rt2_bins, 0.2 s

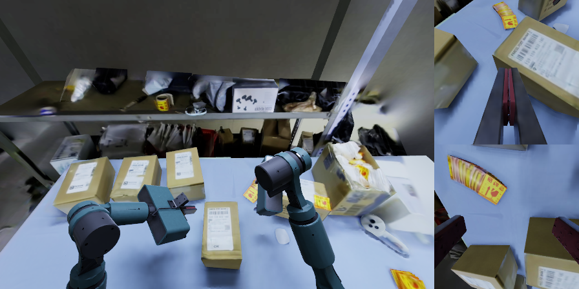R 532 -132 134, 30 10 -95, -95 14 -28, 82. L 469 82 151, 40 -59 -70, -82 -57 1, 0. Base. Camera 206 3 665, 74 0 -68, 1 -100 0

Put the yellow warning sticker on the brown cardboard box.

0 127 129 125 128 131 127 11 128 128 128 128 128 128 255 128 128 128
